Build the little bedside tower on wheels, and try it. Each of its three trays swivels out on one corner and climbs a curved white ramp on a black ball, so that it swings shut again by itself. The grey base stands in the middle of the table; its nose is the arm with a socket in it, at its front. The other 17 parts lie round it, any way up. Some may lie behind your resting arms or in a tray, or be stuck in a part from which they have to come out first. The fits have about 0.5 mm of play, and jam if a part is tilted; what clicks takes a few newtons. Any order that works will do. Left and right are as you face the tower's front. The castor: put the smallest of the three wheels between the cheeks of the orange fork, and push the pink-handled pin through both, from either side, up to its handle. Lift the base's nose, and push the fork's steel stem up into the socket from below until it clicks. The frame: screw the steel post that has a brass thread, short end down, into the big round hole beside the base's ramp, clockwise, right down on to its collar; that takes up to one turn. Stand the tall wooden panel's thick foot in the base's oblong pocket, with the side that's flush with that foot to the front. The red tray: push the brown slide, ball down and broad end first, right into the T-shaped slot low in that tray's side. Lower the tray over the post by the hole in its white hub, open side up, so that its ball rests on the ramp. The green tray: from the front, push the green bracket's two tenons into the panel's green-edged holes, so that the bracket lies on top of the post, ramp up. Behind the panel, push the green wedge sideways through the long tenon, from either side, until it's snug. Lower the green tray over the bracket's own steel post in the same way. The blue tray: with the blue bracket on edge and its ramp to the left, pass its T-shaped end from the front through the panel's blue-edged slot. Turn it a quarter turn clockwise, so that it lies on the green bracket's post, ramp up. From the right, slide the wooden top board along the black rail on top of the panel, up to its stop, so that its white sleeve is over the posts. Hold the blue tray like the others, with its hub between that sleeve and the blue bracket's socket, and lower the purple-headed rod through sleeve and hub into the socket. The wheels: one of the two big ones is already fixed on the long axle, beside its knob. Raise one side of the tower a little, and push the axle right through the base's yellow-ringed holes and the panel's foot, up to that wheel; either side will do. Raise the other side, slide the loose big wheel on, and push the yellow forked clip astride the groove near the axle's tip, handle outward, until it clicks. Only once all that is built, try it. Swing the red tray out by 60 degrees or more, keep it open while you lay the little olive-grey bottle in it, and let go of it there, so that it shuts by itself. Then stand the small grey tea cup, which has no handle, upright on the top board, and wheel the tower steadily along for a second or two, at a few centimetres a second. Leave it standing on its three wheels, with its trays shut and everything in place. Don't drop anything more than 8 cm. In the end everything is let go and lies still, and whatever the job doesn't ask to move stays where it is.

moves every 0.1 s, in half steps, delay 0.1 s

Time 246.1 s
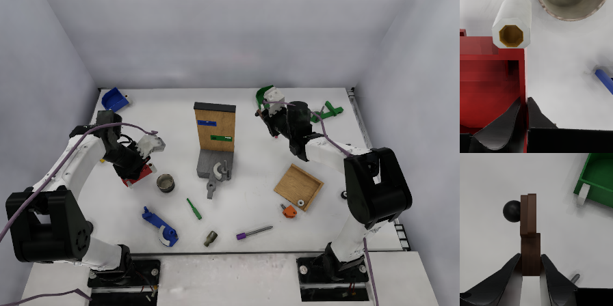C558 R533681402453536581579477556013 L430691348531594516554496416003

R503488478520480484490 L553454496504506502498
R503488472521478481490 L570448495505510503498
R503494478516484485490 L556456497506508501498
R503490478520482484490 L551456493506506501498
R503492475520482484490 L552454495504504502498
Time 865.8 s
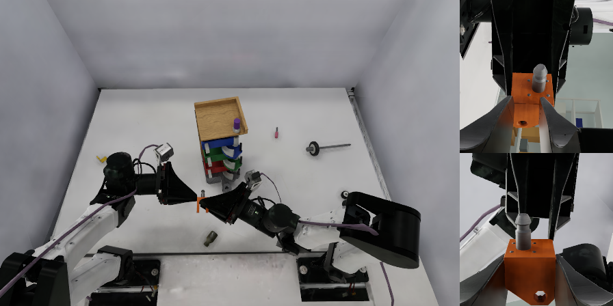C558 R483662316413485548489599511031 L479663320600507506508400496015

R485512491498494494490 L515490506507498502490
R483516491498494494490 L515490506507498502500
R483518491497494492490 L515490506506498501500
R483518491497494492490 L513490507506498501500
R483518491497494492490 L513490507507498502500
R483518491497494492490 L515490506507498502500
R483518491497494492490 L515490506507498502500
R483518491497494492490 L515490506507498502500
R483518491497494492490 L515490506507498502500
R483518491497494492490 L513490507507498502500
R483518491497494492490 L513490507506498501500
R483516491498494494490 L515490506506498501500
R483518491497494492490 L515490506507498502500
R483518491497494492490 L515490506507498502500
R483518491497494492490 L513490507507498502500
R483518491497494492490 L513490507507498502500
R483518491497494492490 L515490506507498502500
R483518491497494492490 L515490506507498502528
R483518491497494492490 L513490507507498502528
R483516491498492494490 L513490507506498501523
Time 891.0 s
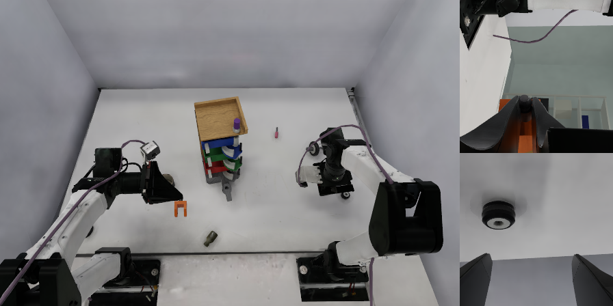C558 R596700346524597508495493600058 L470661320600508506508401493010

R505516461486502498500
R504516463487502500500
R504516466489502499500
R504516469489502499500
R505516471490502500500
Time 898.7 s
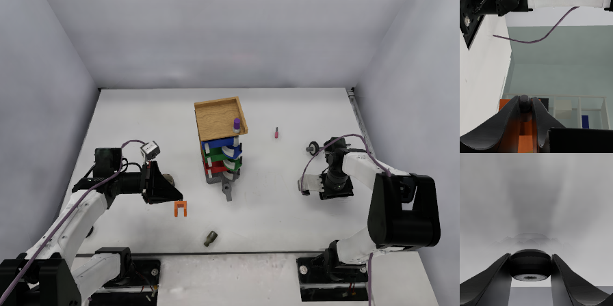C558 R599709342521598503496498600028 L470661320600508506508401493010

R508432501501498494490
R508450504499498493490
R510468500498498491490
R510476500498498491490
R513478500500500490490
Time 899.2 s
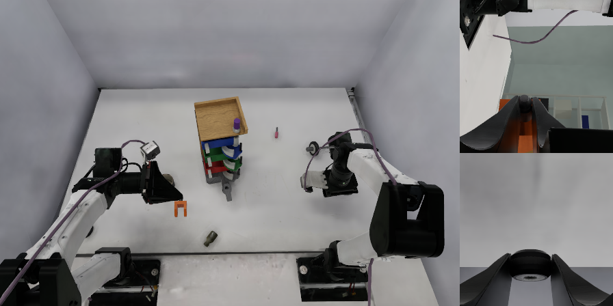C558 R599703340521598501496499600028 L470661320600508506508401493010

R515482496499500488490
R516484495499500488490
R516484495499500488490
R515482496499500488490
R513482497500500487490
R514480499500498487490
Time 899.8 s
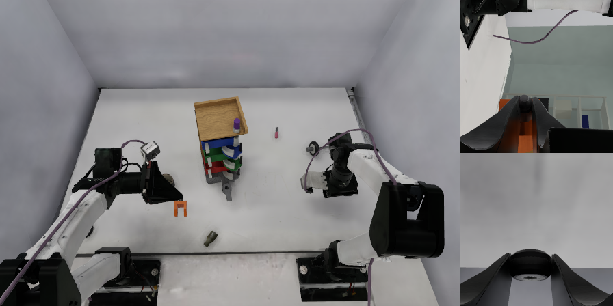C558 R599703339521598501497500600028 L470661320600508506508401493010

R514480499500498487490
R513480500500498487490
R513480500501498489490
R513480500501500489490
R514480502501500489490
R514478502501498489490
R514478502501498489490
R514478502501498489490
R514478502501498489490
R498478504503494490490 L508510497497496515491
R485478507501490492490 L513520494494494531491
R456478509503480495490 L518530494491490543491
R432476513504472499490 L519536492490488551491
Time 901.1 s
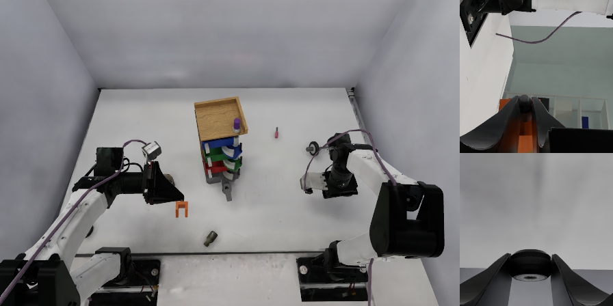C558 R598704340521598501495501600028 L471661319599513505513401496010

R441476509504478499490 L511536494492488545491
R436478502504478502490 L506536498491486543491
R432480498504478502490 L504536502491484540491
R417480494504474505490 L506536501491484543491
R435480495502480503490 L503526500493488533491
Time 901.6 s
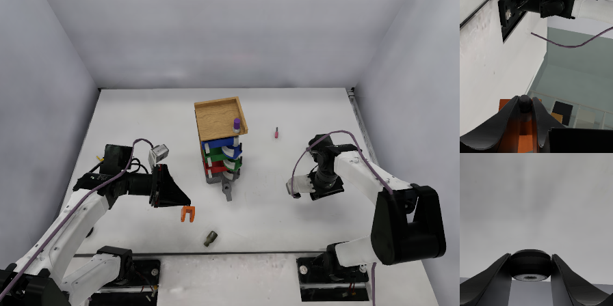C558 R584703341517598506476498597028 L475666317593535507535406500010

R437480488502482503490 L501526504493486533491
R436480484501480504490 L499528506494486535491
R418478480502474506490 L504530502494486541491
R439480484504480505490 L501522502496488531491
R441482477502482506490 L499524506496486534491
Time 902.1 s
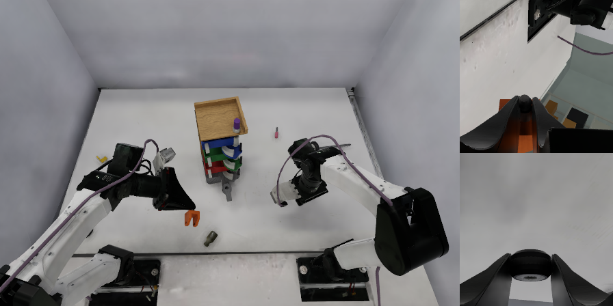C558 R569702339510599508459497591028 L477669315586551506551414504010

R441482470501480504490 L498528507494484535491
R426482461499474506490 L501530507494484541491
R419482452499470508490 L504530505495486542491
R424482448497472510490 L501534507495484545491
R431482445496472508490 L498534507495482545491
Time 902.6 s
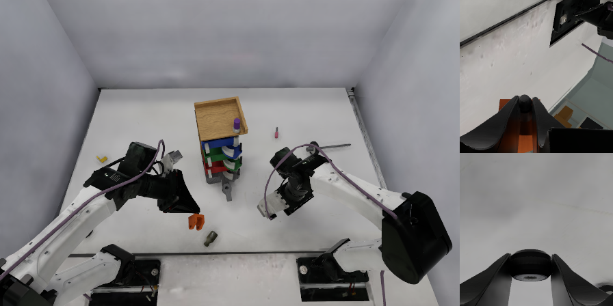C558 R555701333502600508443495582028 L480672314575566506565425508010

R433482441496472508490 L496534508495482545491
R435482434495472507490 L495534509496480547491
R440482433495472507490 L495534509498482545491
R446482428495472507490 L495534509498482545491
R452482423493472508490 L493532508498482545491
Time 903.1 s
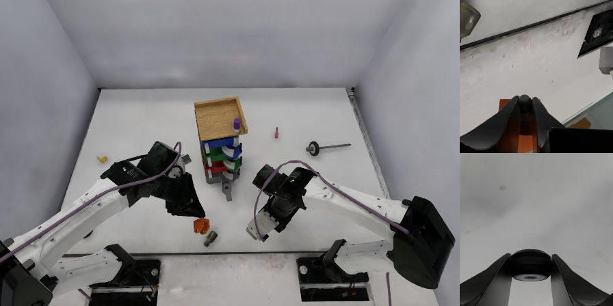C558 R541700322495600504427494568028 L483676312558581505580442514010

R458482424493474508490 L492530509498482545491
R464482419492472506490 L492530509499482547491
R467482416491472505490 L491530507499482547491
R473484417491472505490 L489530506500484546491
R477484413490472503490 L487530506499484547491
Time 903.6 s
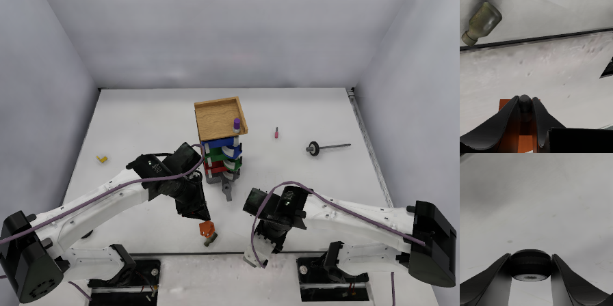C558 R532699307490599496414493550028 L486681311538592502590462520010

R482482412490472503490 L485528504500484548491
R487482419491474502490 L485526504500486546491
R476474427497474500490 L486528501500486551491
R461464434500474497490 L484530500498486555491
R462464456502482499490 L480522503500488546491
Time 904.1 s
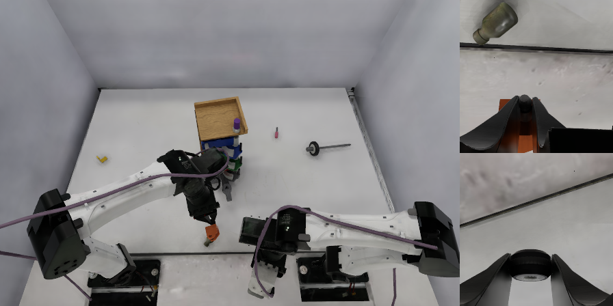C558 R528698291491599488405495531028 L489685310517598499596484525010

R443454479509488498490 L472516504504490535491
R431448496514494499490 L464506506506492523491
R420444502519492498490 L465498507508494519491
R411448504526492497490 L470498511508496514491
R412454508529492498490 L475498510508498514491
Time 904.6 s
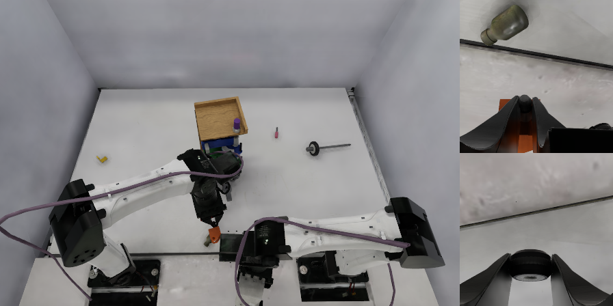C558 R518693286495599488402497521028 L490687309506600496596495528010

R412456511532492495490 L475500510508498514491
R433462512528496496490 L475500510508498514491
R433464509528496496490 L475500510507498512491
R431468506530494496490 L475500510507498512491
R419468500530492496490 L476500509507498512491
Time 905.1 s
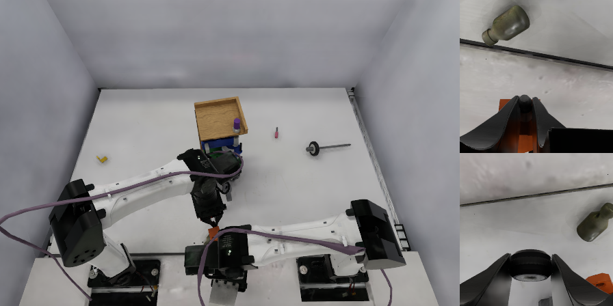C558 R501690286499600500401499515028 L490687309505600497596496528010

R432472500527492499490 L476500509507498512491
R446476502527494499490 L476500509507498512491
R455474505526496500490 L476500509507498512491
R454474503526496500490 L476500509507498512491
R457478503524496501490 L478500507509500511491
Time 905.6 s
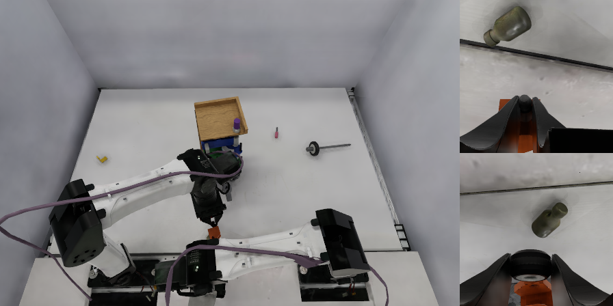C558 R488690285501600510400500509028 L489687309504600497596497529010

R465478504521496501490 L483498508506500508491
R472476504520496502490 L491498505504500505491
R475474504518496504490 L495496504
R482474509517496502490 L497498502
R487474516515498503490 L497498502
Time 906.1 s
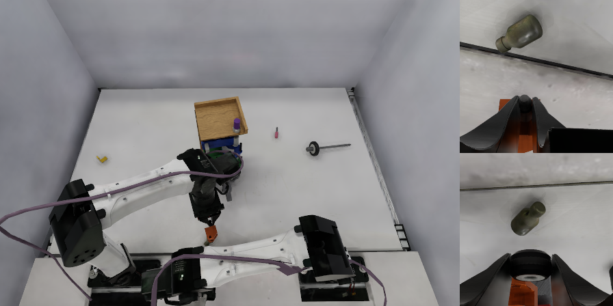C558 R483691285502599515400501507028 L487688310500600499596500529010

R490474520515498503490
R492474519512498503490
R493474513512496503490
R491474512512496503490
R491474512512496503490
R491476512512498503490
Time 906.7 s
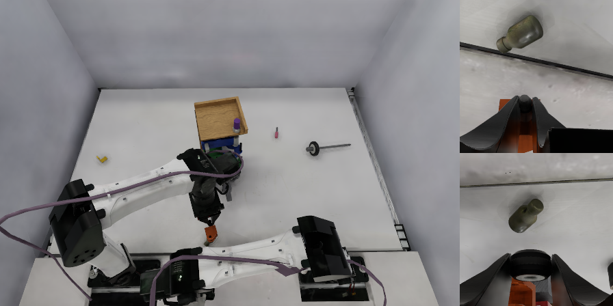C558 R483691285502599517400501507028 L487687310500600500596500529010

R491476512511498504490
R493476511511498504490
R493476511511498504490
R493476511511498504490
R493476511511498504490
R493476511511498504490
R492476509510498503490
R492478506507498502490
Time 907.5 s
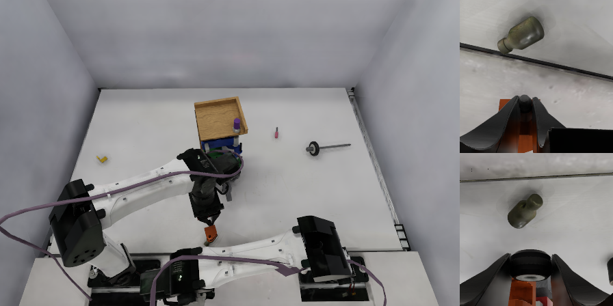C558 R483690286502598520400500507028 L487687310500600500596500529010

R494484502
R498494501
hold
hold
hold
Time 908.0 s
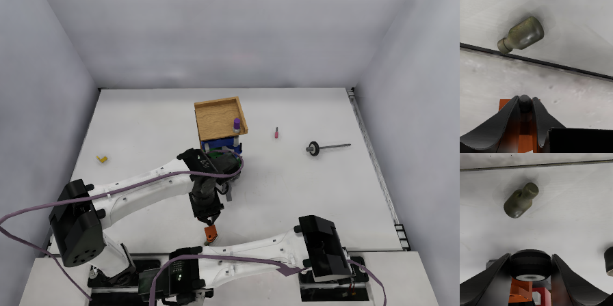C558 R482688287501598521400499507028 L487687310500600500596500529010

R499496498
hold
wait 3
R501500504
R504502512503498500490
R506504511
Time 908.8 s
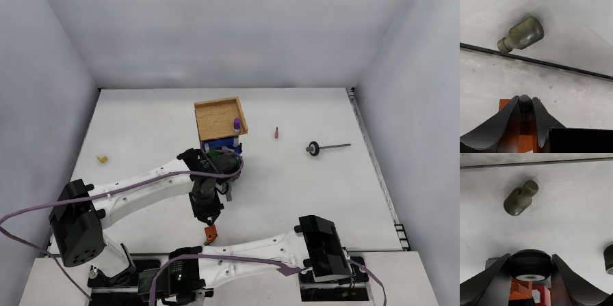C558 R482687287501598522400499506028 L487687310500600500596500529010

R509504511
R512506516503500500490
R512506516
R513504520
R512500521504502505490
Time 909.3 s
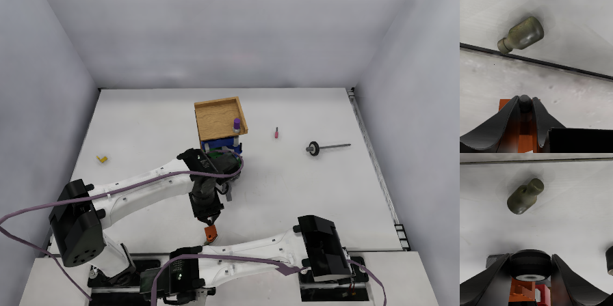C558 R483689289503597524400502505028 L487687310500600500596500529010

R511498517502502506490
R507494512502500509490
R502490509502500509490
R502490506501500507490
R501490504501502507490
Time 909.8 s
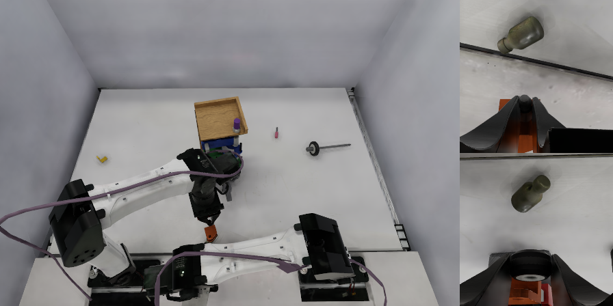C558 R485689290503597525400502505028 L487687310500600500596500529010

R501492504499502506490
R501492504499502506490
R501492504499502506490
R501492504499502508490
R499492506499502508490
R501492504499502506490
R502494503
R502496503
R502496503
R502496503
R502496503
R502496503
R502496503
R502496503
R501496502
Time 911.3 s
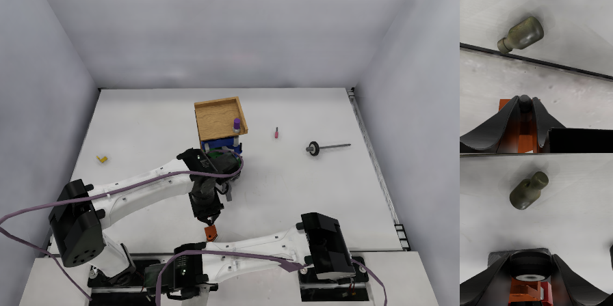C558 R485689291502597525400501505028 L487687310500600500596500529010

hold
hold
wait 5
R503504500
R503506500
R503504500
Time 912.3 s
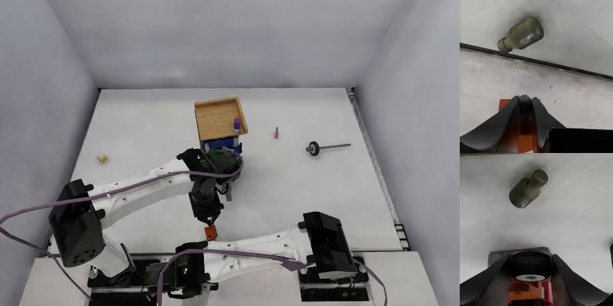C558 R485689291501597525400500505028 L487687310500600500596500529010

hold
R499496498
R497494500
R499494498
R499494498
R497494500
R497494500
R497494500
R497494500
R497494500
R497494500
R496494498
R496494498
R496494498
R496494498
R496494498
R496494498
R494494499
R494494499
R494494499
R494494499
R494494499
R492494499
R492494499
R492494499
R497498500
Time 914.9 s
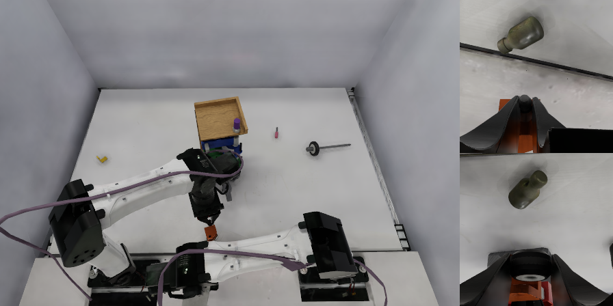C558 R485689291501597525400499505028 L487687310500600500596500529010

R500500500
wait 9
R503498500
R504498502498500497490
R504498502
R504498502
hold
hold
hold
